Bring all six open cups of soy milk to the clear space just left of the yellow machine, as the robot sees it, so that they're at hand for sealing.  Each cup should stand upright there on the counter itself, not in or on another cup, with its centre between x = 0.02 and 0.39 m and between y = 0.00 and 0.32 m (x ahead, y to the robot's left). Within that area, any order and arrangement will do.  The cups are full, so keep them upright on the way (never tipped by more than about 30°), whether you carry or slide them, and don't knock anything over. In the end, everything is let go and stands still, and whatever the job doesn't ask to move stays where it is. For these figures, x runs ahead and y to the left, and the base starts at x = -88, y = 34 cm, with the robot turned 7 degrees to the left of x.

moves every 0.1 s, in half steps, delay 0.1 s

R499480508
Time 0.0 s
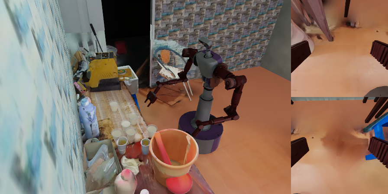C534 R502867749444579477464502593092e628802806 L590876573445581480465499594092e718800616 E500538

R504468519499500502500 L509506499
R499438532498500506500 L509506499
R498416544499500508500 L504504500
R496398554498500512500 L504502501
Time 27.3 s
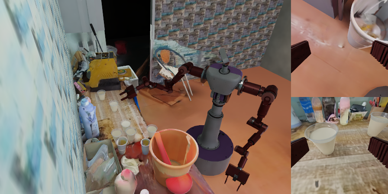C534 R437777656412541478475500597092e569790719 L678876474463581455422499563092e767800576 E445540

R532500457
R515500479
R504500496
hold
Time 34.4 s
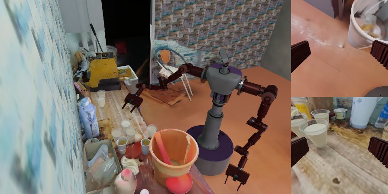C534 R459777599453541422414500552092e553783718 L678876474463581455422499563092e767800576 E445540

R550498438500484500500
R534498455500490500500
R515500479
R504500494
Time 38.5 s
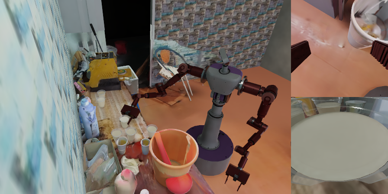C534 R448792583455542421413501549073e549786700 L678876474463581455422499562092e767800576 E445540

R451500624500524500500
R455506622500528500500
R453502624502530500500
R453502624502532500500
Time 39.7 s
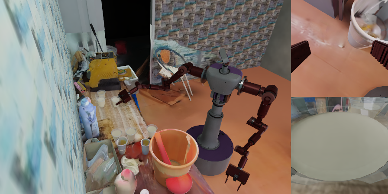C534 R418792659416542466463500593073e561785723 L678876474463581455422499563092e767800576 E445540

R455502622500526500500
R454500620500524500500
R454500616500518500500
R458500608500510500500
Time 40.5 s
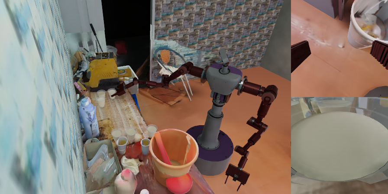C534 R403795700411542485484501599073e559779730 L678876474463581455422499563092e767800576 E445540

R500510500
hold
hold
hold
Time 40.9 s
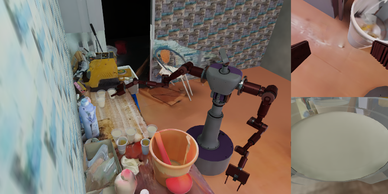C534 R402795700410542485484501599073e559779730 L678876474463581455422499563092e767800576 E445540

R500500500500500500519
R500502500500500500519
R500502500500500500506
hold
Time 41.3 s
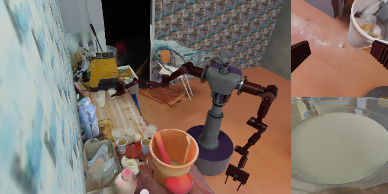C534 R402795700410541485484501599092e559779731 L678876474463581455422499563092e767800576 E445540

R518488503
R536478507
R562458510
R587446517
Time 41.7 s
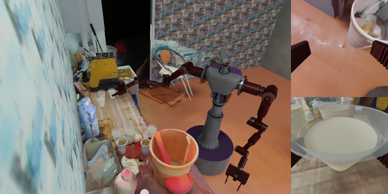C534 R409790700410541484483501599092e565780734 L678876474463581455422499562092e767800576 E445540

R599438512502496500500
R604442510502494498500
R595458476500490498500
R588476445500486500500
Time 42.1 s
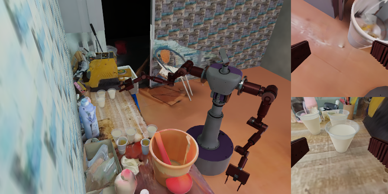C534 R430777701411541481479500598092e578780741 L678876474463581455422499563092e767800576 E445540

R581492417500480500500
R580502397500478500500
R576504391502476500500
R578504389502474500500
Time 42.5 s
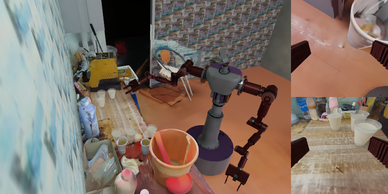C534 R447776680415541467464500593092e587781743 L678876474463581455422499563092e767800576 E445540

R578502391500472500500
R576502393500470498500
R576502389500470498500
R574504389500470500500
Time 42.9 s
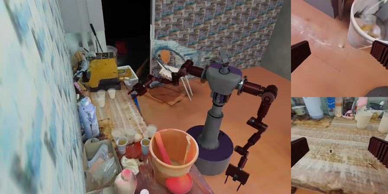C534 R464777657424542450445501583092e589780744 L678876474463581455422499563092e767800576 E445540

R574502389500468500500
R573500387500468500500
R572500389500468500500
R573500385500468500500
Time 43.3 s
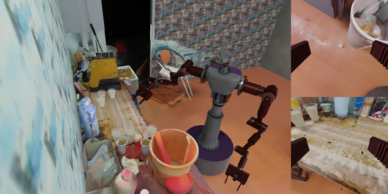C534 R477777635437542435429501570092e586780744 L678876474463581455422499563092e767800576 E445540

R572500389500470500500
R572498391500472502500
R576498391500474502500
R578498391500474500500
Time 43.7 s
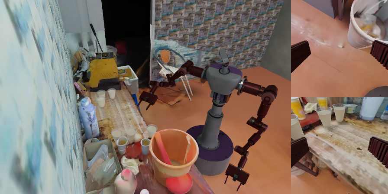C534 R495777608454542422414500551092e576783737 L678876474463581455422499563092e767800576 E445540

R579498389500474500500e456522446
R580498391500476500500
R576498399500482500500
R570496407500486500500
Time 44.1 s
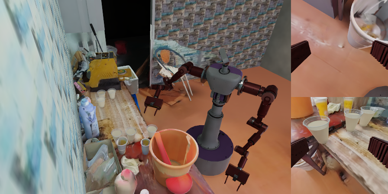C534 R512777586468542415406499535092e569788725 L678876474463581455422499563092e767800576 E445540

R549498432500490502500
R534498451498492500500
R517498475
R504498494
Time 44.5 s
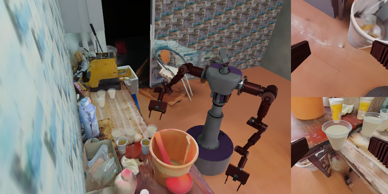C534 R520777575473541413404500530092e568792715 L678876474463581455422499563092e767800576 E445540

hold
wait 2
R495514482
R491528466
R486540447
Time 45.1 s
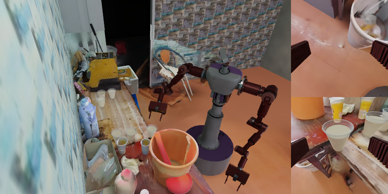C534 R519780571473542413404500530092e568793711 L678876474463581455422499563092e767800576 E445540

R481548433
R479552429
R481550427
R483540439
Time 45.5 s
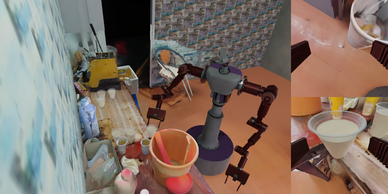C534 R515791557473542413404500530092e568796701 L678876474463581455422499563092e767800576 E445540

R486532451
R491522466500500500495
R495514478500500500495
R498506490500500500493
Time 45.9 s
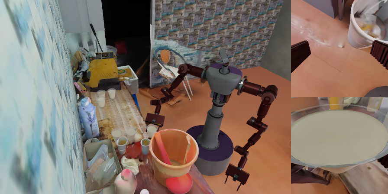C534 R513796549473542413405500530088e568797694 L678876474463581455422499563092e767800576 E445540

R500502496500500500493
R500500500500500500493
R500500500500500500493
R500500500500500500493
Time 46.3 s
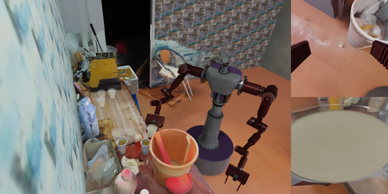C534 R513796549473542413405500530078e568797693 L678876474463581455422499563092e767800576 E445540

R500500500500500502493
R502500500500500500493
R500500500500500500493
R500494500500500500495
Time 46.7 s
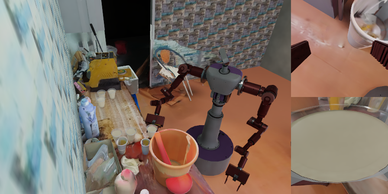C534 R513796549473542413405500530072e568797693 L678876474463581455422499563092e767800576 E445540

R500488500500500500495
R500480500500500500507
R500472498
R500482498
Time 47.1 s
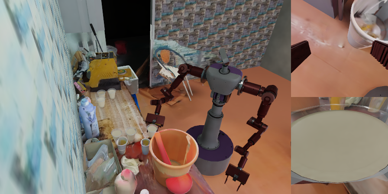C534 R513794549473543414404499529072e567797692 L678876474463581455422499563092e767800576 E445540

R500494500
hold
hold
R487500515
R473500529
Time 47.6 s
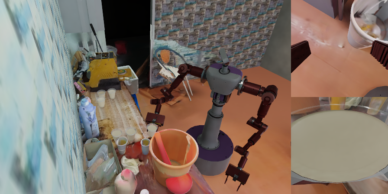C534 R513793549473542413404500529072e566796693 L678876474463581455422499563092e767800576 E445540

R452500552500506500500
R437500569500510500500
R421500587500516500500
R414500595500522500500
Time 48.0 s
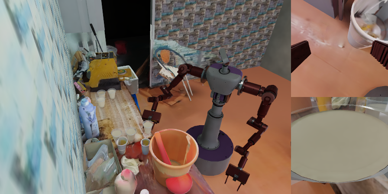C534 R500792563468542415407500536072e565794702 L678876474463581455422499563092e767800576 E445540

R410502600500528502500
R410500600500530502500
R412500599500532500500
R412500599500534500500
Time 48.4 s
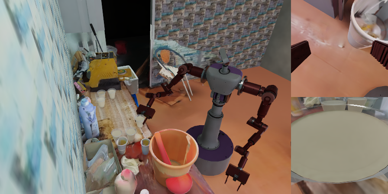C534 R481793584450542425417500555072e568793711 L678876474463581455422499563092e767800576 E445540

R412500599500536500500
R412500599500538500500
R412500599500538500500
R414500597500538500500
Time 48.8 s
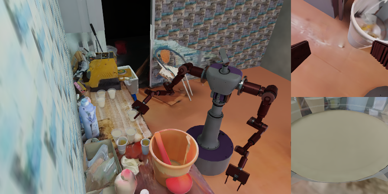C534 R462793605431542441435500576072e572794712 L678876474463581455422499563092e767800576 E445540

R416500595500538500500
R414500597500538500500
R412498597500536500500
R412498597500536502500
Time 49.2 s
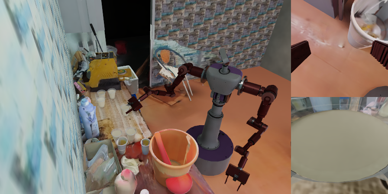C534 R443793627418543463459500591072e573796706 L678876474463581455422499563092e767800576 E445540

R412498597500534502500
R414500597500530500500
R412498597500528500500
R414496595498524500500
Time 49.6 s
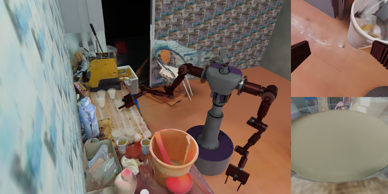C534 R425794647411543483481500598072e568795701 L678876474463581455422499563092e767800576 E445540

R417496591498518500500
R423498587500512500500
R442508564
R460514546
